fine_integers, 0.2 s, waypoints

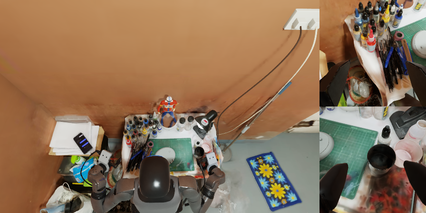R 170 -281 118, 78 27 -57, 31 -95 -3, 74. L 178 226 204, 71 -40 -58, -48 -88 3, 74. Camera -85 1 1197, 49 -3 -87, -5 -100 1
17023,-28102,11845,-26098,-3958,-13581,7429,17839,22642,20404,25151,-6262,12842,7400

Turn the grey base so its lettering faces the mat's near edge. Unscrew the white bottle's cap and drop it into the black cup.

19521,-28215,10845,-25945,-3110,-14877,5677,20295,10519,19404,22610,-10161,11670,5825
